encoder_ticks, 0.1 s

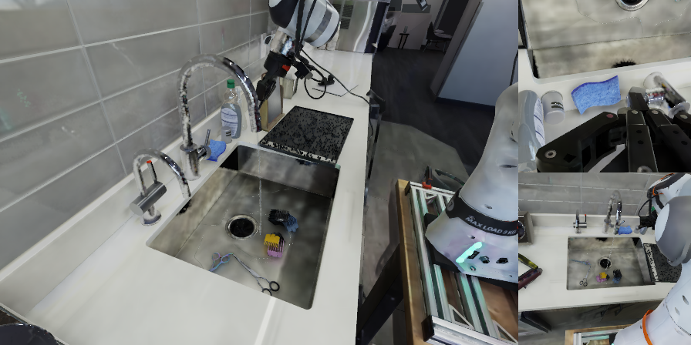R joints 2 14 -23 -118 42 136 -49, 611 -144 372, 31 30 -90, -4 95 30, 2. Camera 337 568 688, 26 -75 -60, -93 -37 5
2075,2204,1788,703,2531,3593,1486,2

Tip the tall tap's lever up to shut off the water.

2045,2290,1821,777,2638,3606,1420,2
